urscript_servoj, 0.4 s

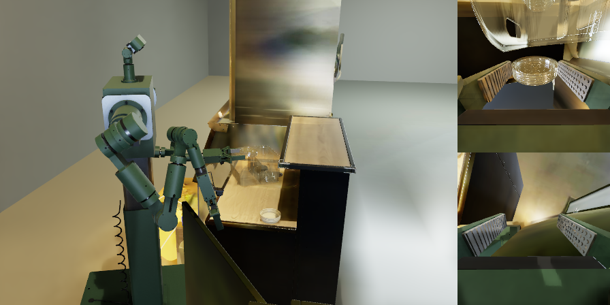R joints 123 -85 72 133 17 -147 -150, 316 -442 165, 28 -2 -96, 0 -100 2, 85. L joints -58 -115 102 -113 -133 9 -14, 527 257 166, 100 -5 4, 5 99 9, 77. Camera 174 -1706 900, 13 93 -34, 99 -14 0
servoj([2.1544, -1.4756, 1.2492, 2.3188, 0.2904, -2.5601, -2.6245]) # right
rq_move(0) # right
servoj([-1.0055, -2.0104, 1.7787, -1.9801, -2.3283, 0.1528, -0.2375]) # left
rq_move(24) # left

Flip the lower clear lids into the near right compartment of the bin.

servoj([-1.0240, -2.0312, 1.7216, -1.9270, -2.3541, 0.2285, -0.2676]) # left
rq_move(57) # left
